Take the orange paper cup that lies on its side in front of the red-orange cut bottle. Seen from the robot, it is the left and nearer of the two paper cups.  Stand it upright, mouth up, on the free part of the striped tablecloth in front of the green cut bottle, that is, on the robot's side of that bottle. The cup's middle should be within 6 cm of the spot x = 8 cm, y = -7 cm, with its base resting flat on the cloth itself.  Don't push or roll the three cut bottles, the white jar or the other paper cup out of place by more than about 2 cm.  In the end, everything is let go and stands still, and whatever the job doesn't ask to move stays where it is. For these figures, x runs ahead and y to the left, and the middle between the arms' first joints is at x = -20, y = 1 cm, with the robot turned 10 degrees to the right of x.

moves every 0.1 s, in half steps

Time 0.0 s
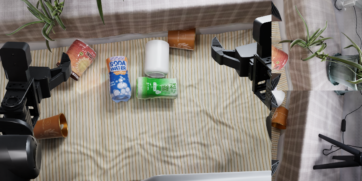C576 R566696339481559579597499525094e590659209 L452698327504558581600500496095e453659194

L501506490496504504500
L502512478493508508500
L505522460487516515500
L506532444481522521500e423478483
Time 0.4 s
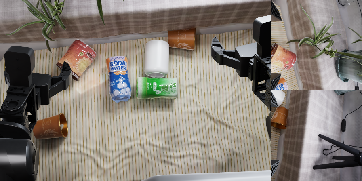C576 R566696339481559579597499525094e590659209 L452701321505564576599507488095e447658192

L506534442480526523500e417474488
L504534444478526523500
L508536444479526521500
L505530452480526523500
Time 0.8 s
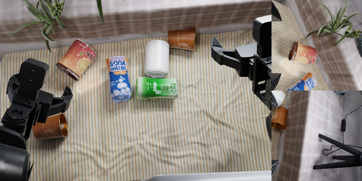C576 R566696339481559579597499525094e590659209 L452708311507575566594518470095e434653191

L503532454480524523500
L505530458480526523500
L505530460478526523500
L502530464478526523500
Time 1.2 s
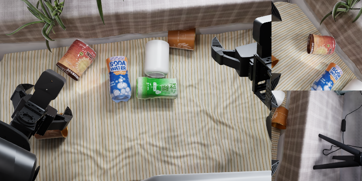C576 R566696339481559579597499525094e590659209 L453715300504586551581527449095e423648198

L502528468480526523500
L498530468480526523500
L500530472480526523500
L498530474478524523500
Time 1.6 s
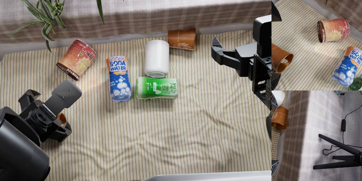C576 R566696339481559579597499525094e590659209 L453722293497593537566529431095e416644208

L498528478478526523500
L493528483480526523500
L491528485480526523500
L491526487480526523500
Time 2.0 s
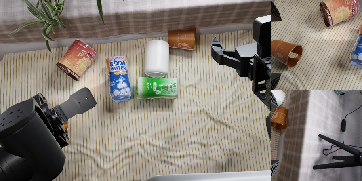C576 R566696339481559579597499525094e590659209 L452728288488597523548526416095e414640222

L489526491480526525500
L488524495482524523500
L494514500489516515500
L492512501491512513500
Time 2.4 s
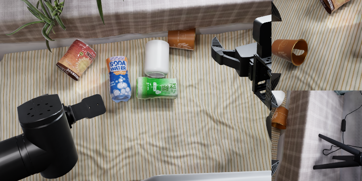C576 R566696339481559579597499525094e590659209 L450732287479597515533522408095e415637234

L494514500491512511500
L494512502491514511500
L494510502491512511500
L496510504491512511500
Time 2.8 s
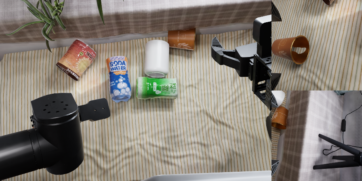C576 R566696339481559579597499525094e590659209 L449735286472595510523517404095e419635242

L494512504491512511500
L494510504493510510500
L496504502496506506500
hold
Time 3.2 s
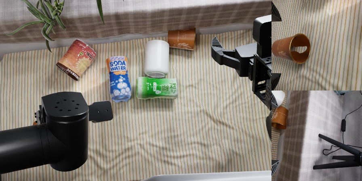C576 R566696339481559579597499525094e590659209 L448737286467594507517514402095e421634246

hold
hold
hold
L496516500500498500500
L492532497
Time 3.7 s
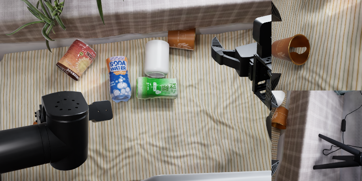C576 R566696339481559579597499525094e590659209 L448738287467594508517514402095e422635246

L488542495500496500495
L488538495500496498495
L490532497500498498495
L490526497500498500492
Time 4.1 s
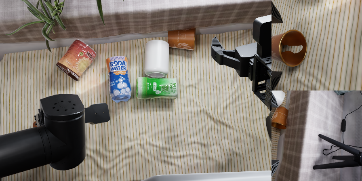C576 R566696339481559579597499525094e590659209 L446745286468594507518514403090e423638244

L492520499500498502492
L496514500500500500493
L496512500500500500492
L494512500500498500492
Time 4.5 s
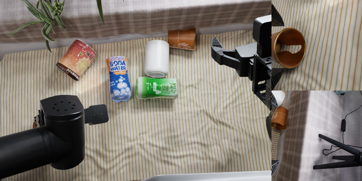C576 R566696339481559579597499525094e590659209 L445748286467594507519514403080e424639243

L494514500500498500495
L496514500
L496512498
L500506500500500500495
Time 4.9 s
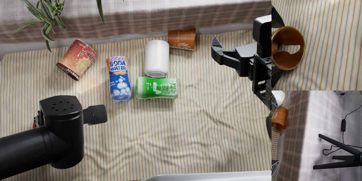C576 R566696339481559579597499525094e590659209 L444751287467594507519514403076e425640242

L500502500500500500495
L502500500500500500492
L500500500500500500492
L500500500500500500492
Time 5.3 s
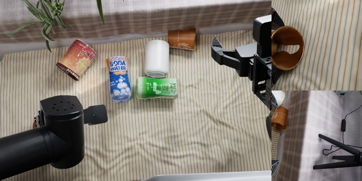C576 R566696339481559579597499525094e590659209 L444751287467594507519514403067e425640243

L498500498500500500492
L498500500500500500492
L500500500500500500495
L500500498500500500495
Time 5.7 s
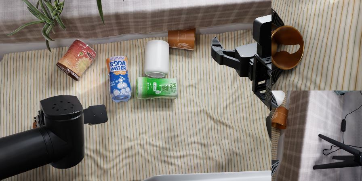C576 R566696339481559579597499525094e590659209 L444751287467594507519514403065e425640243

L498500498500500500506
hold
hold
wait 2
L500494500
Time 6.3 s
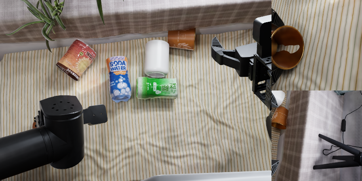C576 R566696339481559579597499525094e590659209 L444751286467594507519514403065e424639242

L502486498
L512462497502498496500
L522440498505498490500
L540436501510496477500
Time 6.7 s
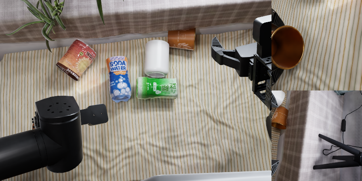C576 R566696339481559579597499525094e590659209 L447742285472596509521515403065e420637240

L550442503514492469500
L560452498514490465500
L570458497515490463500
L570466499514490467500
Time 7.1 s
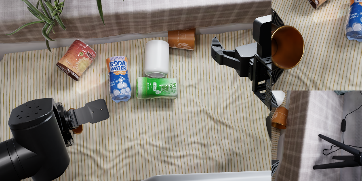C576 R566696339481559579597499525094e590659209 L460733286495598518531519407065e413636230

L570472499512492469500
L550482497507494478500
L546486499509494481500
L564486500512492475500
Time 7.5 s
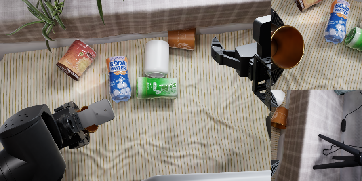C576 R566696339481559579597499525094e590659209 L470729287509596525537520409065e412638223

L556488496508494476500
L556492498508494476500
L564492502510492475500
L558496496507494478500
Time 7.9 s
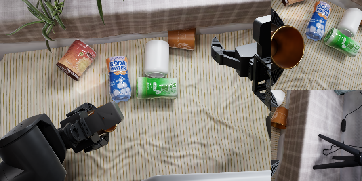C576 R566696339481559579597499525094e590659209 L484727286526591533546519413065e414642214

L558498498507494478500
L566498503510492475500
L556502500507494478500
L554506498507494478500
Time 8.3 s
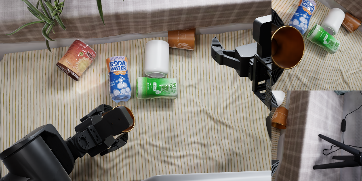C576 R566696339481559579597499525094e590659209 L497726287539583541552517416065e418645208

L564508502512492475500
L550510495507494478500
L548514495507494478500
L558514504512490473500
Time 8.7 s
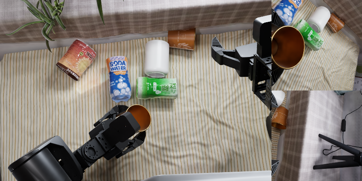C576 R566696339481559579597499525094e590659209 L507726288549573548557515419065e422648204

L542516495505494480500
L534524496505494480500
L546520505512492473500
L532524494505494482500
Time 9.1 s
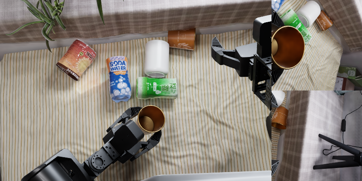C576 R566696339481559579597499525094e590659209 L518730288559558556564508424065e429653200

L522528494505494484500
L526520504509494479500
L522530496505494480500
L512522497503498490500
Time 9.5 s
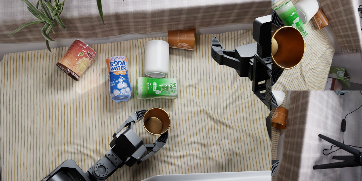C576 R566696339481559579597499525094e590659209 L523733288564547561568504426065e436656199

L508520497500498494500
L506516500502498496500
L506518500502498496500
L506516502502500496500
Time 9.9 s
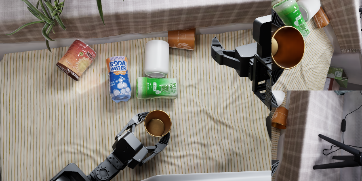C576 R566696339481559579597499525094e590659209 L524736288565543563569502427065e440657200

L506516500502500496500
L504514500502498496500
L504514500
L504508500
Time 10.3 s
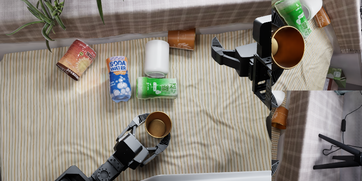C576 R566696339481559579597499525094e590659209 L525739288565541564569502428065e444658201

hold
hold
hold
L502510502
L502518502
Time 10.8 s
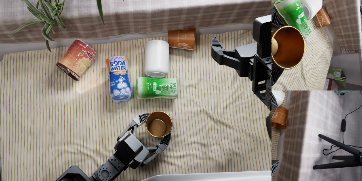C576 R566696339481559579597499525094e590659209 L526740288565541564569502428065e445659202

L500520500
L500514500
L500514500
L500514500
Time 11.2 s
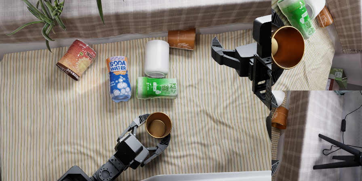C576 R566696339481559579597499525094e590659209 L526743289565541564569502428065e447659203

L500516500
L500514500
L500508500
hold
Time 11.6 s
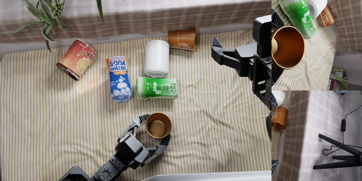C576 R566696339481559579597499525094e590659209 L526745289565541564569502428065e449660205

hold
hold
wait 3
L498502498500500498529
L498502498500500498529
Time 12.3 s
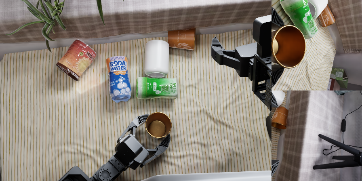C576 R566696339481559579597499525094e590659209 L525746288566541563569502428077e449660205

L500500500500500500523
L504494504500500498510
L504492504
L502494504
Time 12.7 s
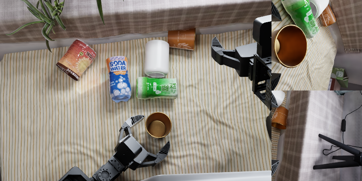C576 R566696339481559579597499525094e590659209 L525746288566541563569501427095e449660205

L502494504
L502494504
L496490500
L490488493
L474476476
L460464463
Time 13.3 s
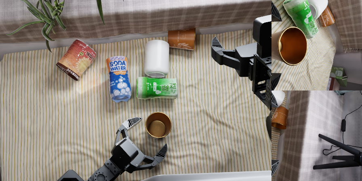C576 R566696339481559579597499525094e590659209 L522743285566541563569501427094e444658201

L455446457
L457432457
L464418465
L472410472
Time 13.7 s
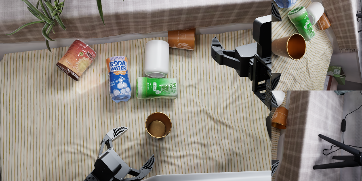C576 R566696339481559579597499525094e590659209 L513730277566541563569501428094e430651191

L487416483
L495428492
L498458498
L500482502
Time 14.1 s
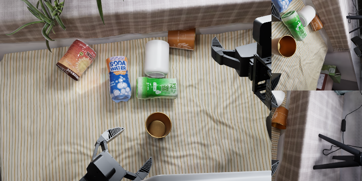C576 R566696339481559579597499525094e590659209 L512720275566541563569501427094e422645187

L500494502
L500494502
L500494502
L500494502
L500494502
L500496502
L500496504
L500496504
L498496502
L500496502
L500494504
L500494504
L500494504
L500494502
L500494502
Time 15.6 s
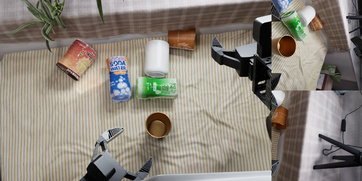C576 R566696339481559579597499525094e590659209 L512719275566541563569501427094e422645187

hold
hold
hold
hold
hold
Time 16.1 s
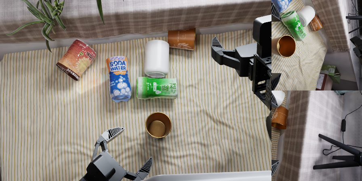C576 R566696339481559579597499525094e590659209 L512719275566540563569501428094e422645187

hold
hold
hold
hold
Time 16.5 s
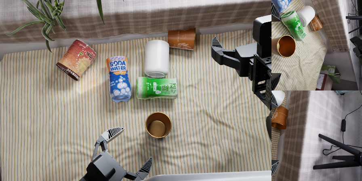C576 R566696339481559579597499525094e590659209 L512719275566540563569501428094e422645187

done
